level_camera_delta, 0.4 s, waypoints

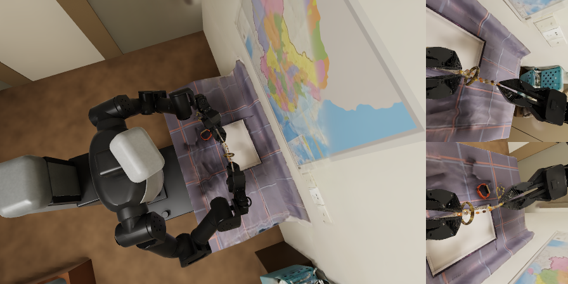R 94 1079 128, -9 64 76, 99 0 11, 6. L 49 1077 248, 45 64 -62, -81 0 -59, 6. Camera 1309, 0 98 22, 100 0 0

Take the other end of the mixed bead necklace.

R514522509500500500494 L512522509500500501494
